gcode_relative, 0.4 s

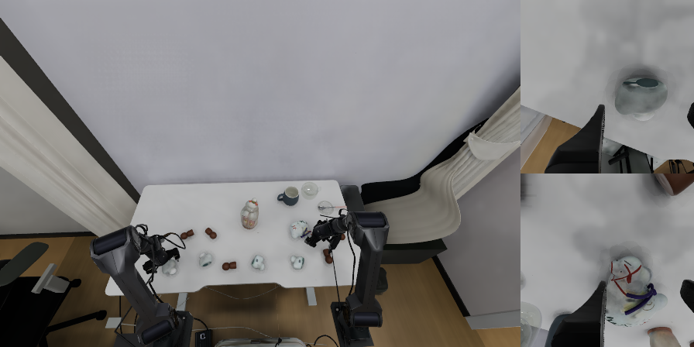R 351 -268 56, 24 23 -94, -75 66 -2, 83. L 245 417 56, -3 1 -100, 47 -88 -3, 91. Camera -54 11 1057, 63 -3 -78, -5 -100 1

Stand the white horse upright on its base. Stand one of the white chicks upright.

T1 G91 G1 X7.8 Y4.9 Z-25.8 A-0.1 B0.0 C-0.2 S81.6
T2 G91 G1 X-1.2 Y0.2 Z-24.4 A0.2 B0.0 C0.4 S91.2
